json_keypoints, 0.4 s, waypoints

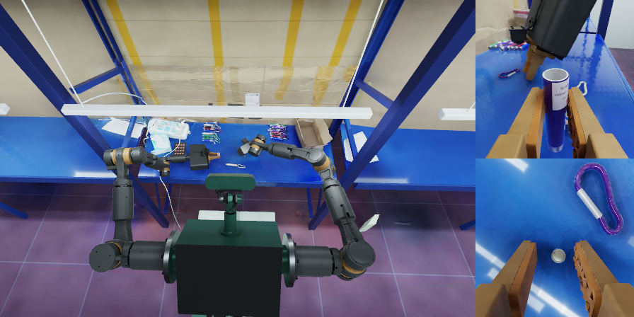R 649 -43 15, 37 26 -89, 58 -82 0, 21. L 564 107 80, 21 -97 -15, -98 -21 1, 12. Camera -168 -45 1219, 53 3 -85, 3 -100 -2
{"right": {"points": [603.6, -74.1, 122.3, 636.7, -26.1, 15.4, 660.4, -59.8, 15.5]}, "left": {"points": [539.6, 223.1, 97.7, 548.7, 103.7, 80.0, 580.0, 110.4, 79.7]}}

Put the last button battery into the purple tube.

{"right": {"points": [603.6, -74.1, 122.3, 638.9, -29.3, 15.4, 658.2, -56.7, 15.5]}, "left": {"points": [540.2, 222.9, 100.3, 555.1, 104.6, 83.2, 574.6, 108.8, 83.1]}}
